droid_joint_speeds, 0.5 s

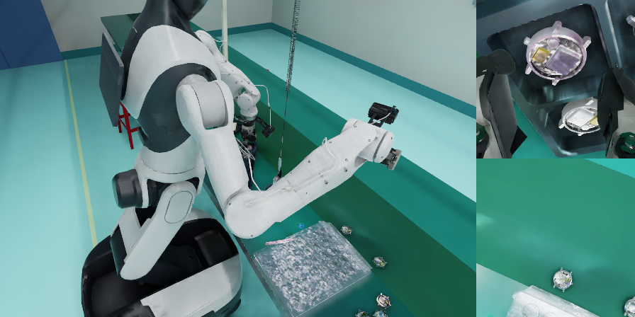R joints -84 -38 121 -106 -20 -25 73, 453 -440 361, 73 32 -60, 40 -92 0, 120. L joints 10 -58 24 -86 12 5 -54, 369 171 40, 1 0 -100, -82 -57 -1, 43. Camera -228 -853 886, 36 69 -62, 88 -47 0

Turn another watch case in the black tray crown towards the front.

[0.00, 0.00, 0.00, 0.00, 0.00, 0.00, 0.00, 0.00, 0.06, -0.07, 0.01, 0.14, 0.01, -0.06, 0.04, 0.64]
